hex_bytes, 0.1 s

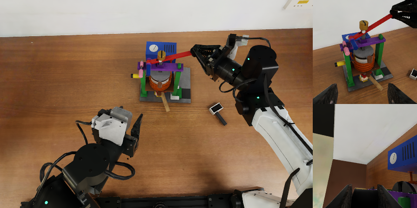R 125 490 367, -68 17 71, 31 95 7, 26. L -63 482 165, 36 30 88, 93 -1 -38, 55. Camera 787, 1 93 37, 100 -1 0

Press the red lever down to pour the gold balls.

7FE867802866800872BFE800800800800800800729
